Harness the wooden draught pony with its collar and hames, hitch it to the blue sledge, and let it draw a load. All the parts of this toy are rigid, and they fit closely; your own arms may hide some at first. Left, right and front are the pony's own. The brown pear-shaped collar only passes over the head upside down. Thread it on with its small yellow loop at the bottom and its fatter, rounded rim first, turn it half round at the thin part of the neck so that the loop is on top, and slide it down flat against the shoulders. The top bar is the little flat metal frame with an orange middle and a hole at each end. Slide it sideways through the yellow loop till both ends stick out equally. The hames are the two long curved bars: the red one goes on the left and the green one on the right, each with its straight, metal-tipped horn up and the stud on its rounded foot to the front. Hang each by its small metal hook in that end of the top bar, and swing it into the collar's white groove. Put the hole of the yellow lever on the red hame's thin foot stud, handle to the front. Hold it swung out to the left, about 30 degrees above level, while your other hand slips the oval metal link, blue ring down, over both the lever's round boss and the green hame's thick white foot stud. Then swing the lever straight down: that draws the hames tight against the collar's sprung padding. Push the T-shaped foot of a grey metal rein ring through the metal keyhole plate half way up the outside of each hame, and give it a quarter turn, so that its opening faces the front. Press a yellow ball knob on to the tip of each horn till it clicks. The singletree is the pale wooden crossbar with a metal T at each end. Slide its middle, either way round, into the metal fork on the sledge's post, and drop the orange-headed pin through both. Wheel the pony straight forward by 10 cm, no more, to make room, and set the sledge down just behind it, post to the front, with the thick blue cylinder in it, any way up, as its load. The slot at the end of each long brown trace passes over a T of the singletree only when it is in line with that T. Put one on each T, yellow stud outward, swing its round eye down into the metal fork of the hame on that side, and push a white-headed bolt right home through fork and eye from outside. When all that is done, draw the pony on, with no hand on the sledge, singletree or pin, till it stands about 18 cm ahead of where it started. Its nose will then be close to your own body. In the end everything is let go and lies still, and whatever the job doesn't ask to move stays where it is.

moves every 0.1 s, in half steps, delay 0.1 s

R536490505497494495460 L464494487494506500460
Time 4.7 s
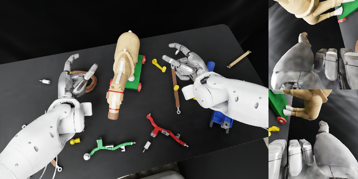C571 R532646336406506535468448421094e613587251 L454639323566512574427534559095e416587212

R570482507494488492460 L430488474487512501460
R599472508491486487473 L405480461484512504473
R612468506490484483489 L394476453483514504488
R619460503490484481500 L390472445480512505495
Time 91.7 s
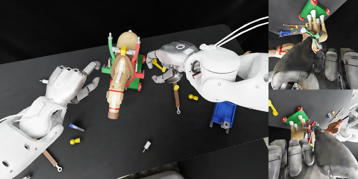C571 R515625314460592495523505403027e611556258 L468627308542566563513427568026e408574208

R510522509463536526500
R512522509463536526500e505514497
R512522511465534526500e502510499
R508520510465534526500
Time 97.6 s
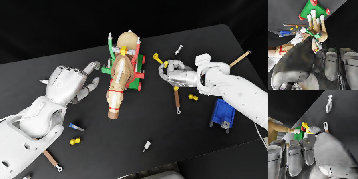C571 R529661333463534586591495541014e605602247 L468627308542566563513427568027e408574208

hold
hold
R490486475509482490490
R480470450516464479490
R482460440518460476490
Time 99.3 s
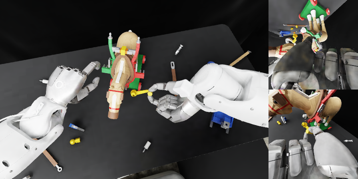C571 R511638290413529539502423563014e616579252 L468627308542566563513427568027e408574208

R460488521531482485490
R479496511517490492490
R494498500
hold
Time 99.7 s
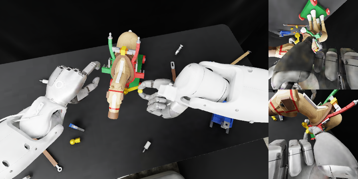C571 R505637292411530534489413549014e610574258 L468627308542566563513427568027e408574208

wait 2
R500502502
R501504504
R501504504
R499502504e491474510
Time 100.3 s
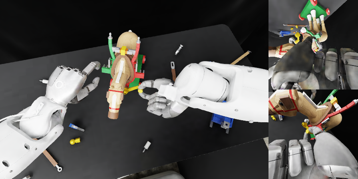C571 R505637293411530534489413548014e610574258 L468627308542566563513427568027e408574208

Re492474508
R499496504
hold
hold
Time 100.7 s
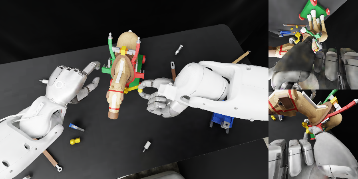C571 R505637293411530534489413549014e609571259 L468627308542566563513427568027e408574208

R501504504
R502504509
R500504506
R501504504e490480508
R501504504e489474510
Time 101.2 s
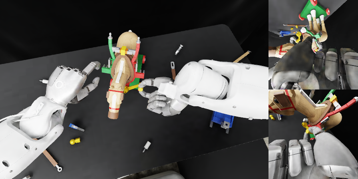C571 R505638294411530534490413549014e608571259 L468627308542566563513427568027e408574208

R500500508
R500502506
R499502504
R499504504
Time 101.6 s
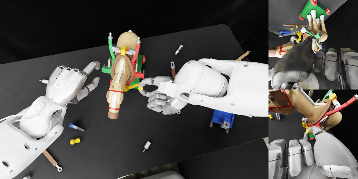C571 R506639296411530535489413548014e607567261 L468627308542566563513427568027e408574208

R501504504e490482506
R501504504e490480508
R500500508
R500502506
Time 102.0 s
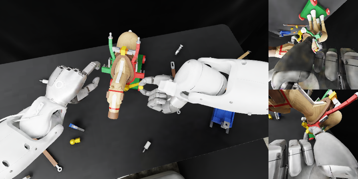C571 R506640297411530534489413548014e605565261 L468627308542566563513427568027e408574208

R499504504
R499504504
hold
Re495490503
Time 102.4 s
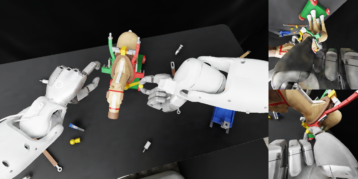C571 R506640298411530535489413548014e605565262 L468627308542566563513427568027e408574208

Re495490503
hold
hold
hold
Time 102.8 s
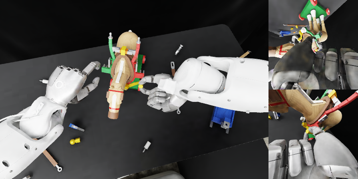C571 R506640298411530534489413548014e604564262 L468627308542566563513427568027e408574208

hold
L475522485492500508500
L447546472484502515500
L429560462477504517500
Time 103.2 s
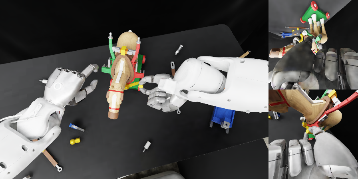C571 R506640298411530534489413549014e604564262 L465631306539570559516431571027e407573206

L423568454473504518500
L420570451470502519500
L421570447470502519500
L423568444469504517500
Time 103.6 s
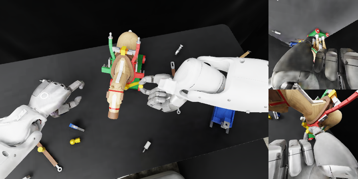C571 R506640298411530534489413549014e604564262 L448646296530586542527450583027e405572201

L426568442465506516500
L433568438463506515500
L440570433461506515500
L465562442464508512500
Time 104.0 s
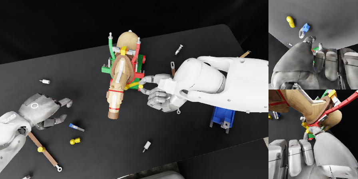C571 R506640298411530534489413549014e604564262 L433662283519597515535478591027e404571199

L491552452469510507500
L500528475484506504500
L501506494
hold
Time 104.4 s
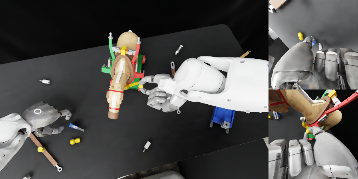C571 R506640298411530534489413549014e604564262 L430670275515599498540496591027e405572202

hold
hold
L514510495
L530520489
L528520488500500498491
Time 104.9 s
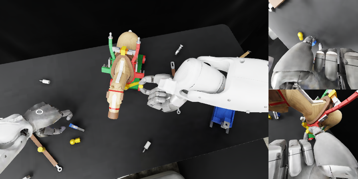C571 R506640298411530534489413549014e604564262 L432672274514599498540496592027e405573202

L520516493500500498491
L516514496
L513510497
L507506498
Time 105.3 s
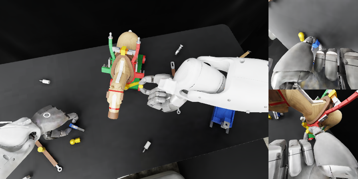C571 R506640298411530534489413549014e604564262 L436675273515599498540496592020e406574203

L502504499
L500504500500500500482
L500502500500500500482
L500500500500500500493
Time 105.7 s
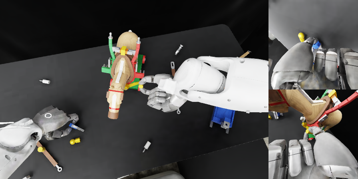C571 R506640298411530534489413549014e604564262 L437676273515599498540496591010e406574203

L500500500500500500493
L500500500500500500493
L500484500
L500466500
L498448501
L498438501
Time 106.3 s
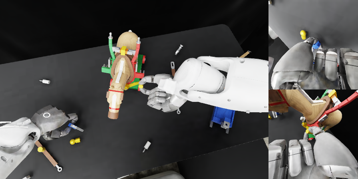C571 R506640298411530534489413549014e604564262 L437671272515599497540496591010e405572201

L497462503
L500488502
hold
hold
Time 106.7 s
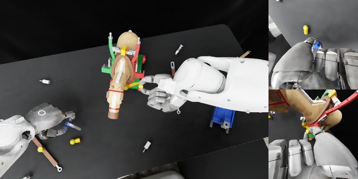C571 R506640298411530534489413549014e604564262 L437665273515599498540496592010e403569198

hold
L530494512489492485493
L563486522478482472493
L580482524475480467493
L582480525472478464493
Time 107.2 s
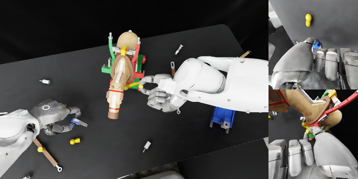C571 R506640298411530534489413549014e604564262 L445662276529595490531501595010e405570202

L582478527470478462493
L580478526472480462493
L579476524472482462493
L577476523470482462493
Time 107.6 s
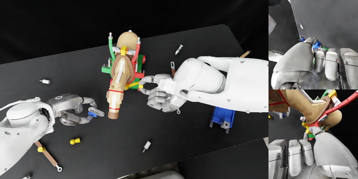C571 R506640298411530534489413549014e604564262 L462657283557579478517515597010e409575209

L574476527470482462493
L571476528472482462493
L566478531472480462493
L560480534472480462493
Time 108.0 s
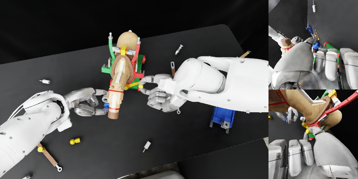C571 R506640298411530534489413549014e604564262 L476652290581553474510532594010e415581215

L546486530477484469493
L535492525481488477493
L517496513491494487493
L505500503
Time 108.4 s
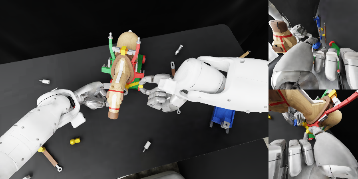C571 R506640298411530534489413549014e604564262 L485649296592531477508545589010e420586218

hold
hold
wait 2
L501500502
L503502505
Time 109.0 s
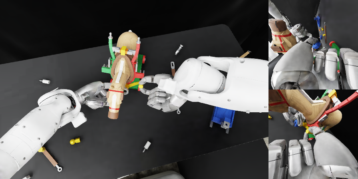C571 R506640298411530534489413549013e604564262 L485649296592530477508545589010e421587219

L503502505
hold
hold
hold
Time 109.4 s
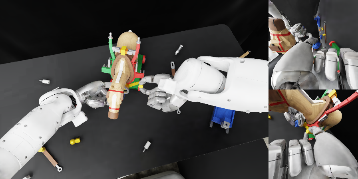C571 R506640298411530534489413549013e604564262 L485650297593530477508545589010e421587219

hold
L501502502
L501504504498500501493
L500504506
L500502506
L501502504
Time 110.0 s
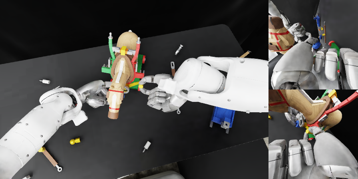C571 R506640298411530534489413549013e604564262 L485650298592530477507546589010e422588220

L500504506
L502504507
L501502504
L501502504
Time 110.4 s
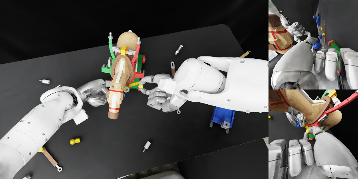C571 R506640298411530534489413549013e604564262 L486651299592530477507546589010e423588221

L500504506
L500504506
L501502504
hold
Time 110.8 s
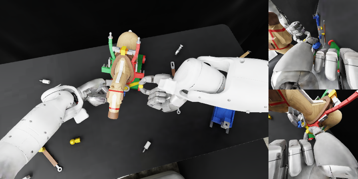C571 R506640298411530534489413549013e604564262 L486651300592530477507546589010e424589222

Le500508494
Le500508494
hold
hold
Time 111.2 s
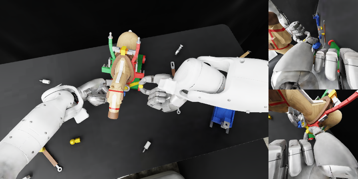C571 R506640298411530534489413549013e604564262 L486651300592530476508546588010e425590221

hold
hold
hold
hold
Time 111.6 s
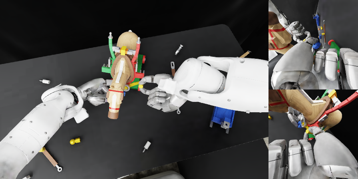C571 R506640298411530534489413549013e604564262 L486651300592530477507546589010e425590221

hold
L500500500500500500516
L500500500500500500516
L500500500500500500511
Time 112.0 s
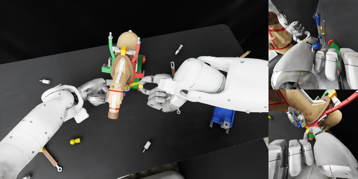C571 R506640298411530534489413548013e604564262 L486651300592530477507546589015e425590221

hold
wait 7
R503504497502506509490 L484508496
R503508495503514519490 L468514494
R506514493502516523490 L454520493500500502500
